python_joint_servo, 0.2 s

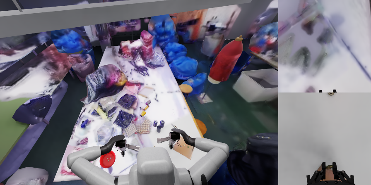R joints 71 64 -103 -112 16 52 47, 308 -257 61, 0 0 -100, 99 -10 0, 15. L joints -85 59 114 -122 -11 51 -54, 281 209 99, 0 0 -100, -98 19 0, 25. Camera -42 59 1247, 70 -4 -72, -8 -100 -3
right.servo_j([1.238, 1.120, -1.804, -1.961, 0.278, 0.906, 0.812])
right.gripper.move(0.015)
left.servo_j([-1.487, 1.031, 1.991, -2.137, -0.188, 0.884, -0.942])
left.gripper.move(0.025)

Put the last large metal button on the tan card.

right.servo_j([1.211, 1.214, -1.780, -1.964, 0.331, 0.909, 0.769])
right.gripper.move(0.000)
left.servo_j([-1.419, 0.908, 1.905, -2.107, -0.239, 1.005, -0.918])
